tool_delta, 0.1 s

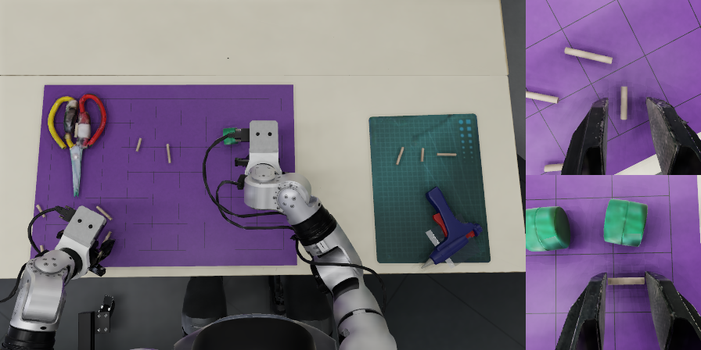R 14 837 189, -1 85 52, 100 0 1, 26. L -277 838 32, 20 91 38, 89 -1 -45, 26. Camera 864, 2 98 18, 100 -2 0

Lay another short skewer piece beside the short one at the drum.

R503499512499500500488 L495498508499500501501
